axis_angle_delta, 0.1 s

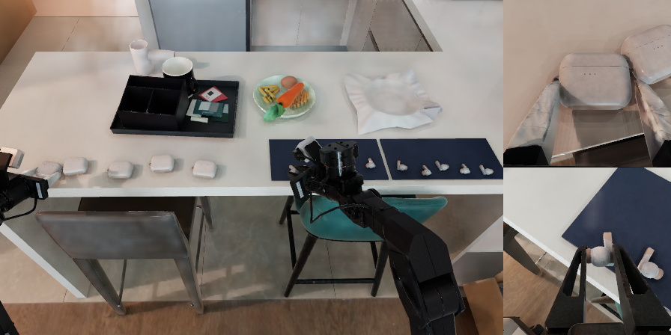R 541 -92 53, 67 53 -53, 64 -77 4, 23. L 536 547 19, 89 -16 -43, -17 -98 2, 59. Camera 1 2 749, 62 1 -79, 4 -100 1

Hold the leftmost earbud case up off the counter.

right position: -1.1 -0.8 1.0; rotation: -0.39 0.41 0.82 3.1; gripper: 0.0
left position: -0.3 -0.4 3.2; rotation: -0.23 -0.33 -0.92 6.5; gripper: 1.9
